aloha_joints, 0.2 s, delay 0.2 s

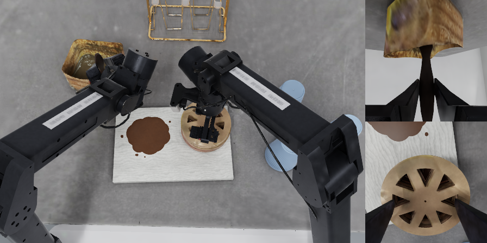R joints 37 120 100 -67 -2 -41, 326 -44 80, -1 6 -100, 98 -19 -2, 81. L joints -29 102 70 -19 -52 136, 438 214 153, 70 51 -50, -57 82 3, 20. Camera 3 2 856, 38 2 -93, 2 -100 -1
[-0.510, 1.789, 1.219, -0.338, -0.915, 2.366, 0.23, 0.648, 2.091, 1.749, -1.169, -0.043, -0.724, 0.93]

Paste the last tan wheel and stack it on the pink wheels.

[-0.510, 1.808, 1.181, -0.272, -0.904, 2.377, 0.00, 0.643, 2.053, 1.871, -1.330, -0.043, -0.730, 0.93]
